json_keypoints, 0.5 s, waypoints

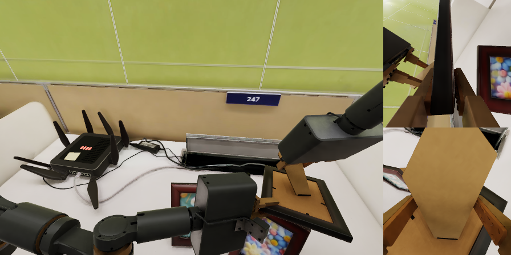R 514 -232 292, 34 14 -93, 17 -98 -9, 55. L 426 -151 269, 25 -95 -20, -31 12 -94, 14. Base. Camera 227 -3 596, 82 0 -57, -1 -100 -1
{"right": {"points": [473.5, -248.6, 403.8, 507.6, -194.9, 295.4, 520.1, -268.4, 288.8]}, "left": {"points": [396.9, -37.6, 293.7, 421.1, -149.2, 253.1, 431.8, -153.4, 285.2]}, "base": [0.0, 0.0, 0.000]}

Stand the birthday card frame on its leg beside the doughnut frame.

{"right": {"points": [472.6, -246.6, 440.7, 504.3, -185.7, 332.8, 519.4, -272.2, 324.5]}, "left": {"points": [397.1, -37.6, 293.1, 423.5, -149.8, 258.2, 430.3, -152.5, 278.5]}}
